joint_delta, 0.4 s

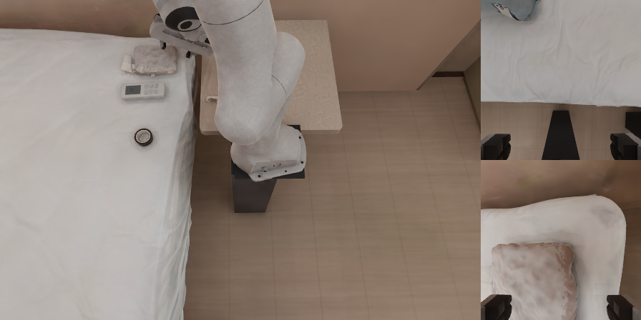R joints -30 19 -26 -147 101 147 -14, 244 -667 109, 52 -1 -85, -85 -1 -52, 75. L joints 0 -39 1 -160 0 119 44, 320 331 361, -2 0 -100, 3 -100 0, 78. Camera 47 38 936, -1 -36 -93, -100 1 0

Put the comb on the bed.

R515397480415335557485503
